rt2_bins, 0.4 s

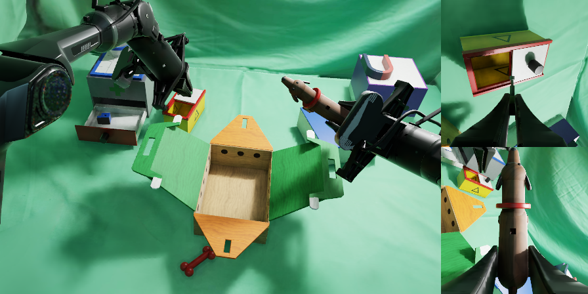R 367 -142 191, 80 52 -31, 56 -45 70, 30. L 527 138 103, 38 -34 -86, 89 -14 44, 5. Camera -130 16 575, 72 5 -69, 10 -99 4

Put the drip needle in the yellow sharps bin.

0 128 128 128 128 128 128 255 129 129 122 128 128 128 255
